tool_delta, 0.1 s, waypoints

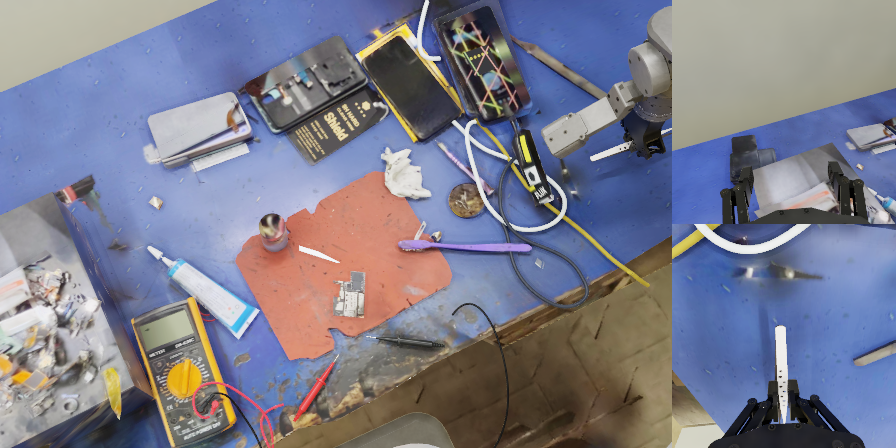R 413 1060 485, 17 98 6, -36 0 93, 9. L -434 817 194, -13 28 95, 99 -3 14, 72. Camera 1118, 0 95 32, 100 0 0

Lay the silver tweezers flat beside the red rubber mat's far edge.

R510523485500500500491
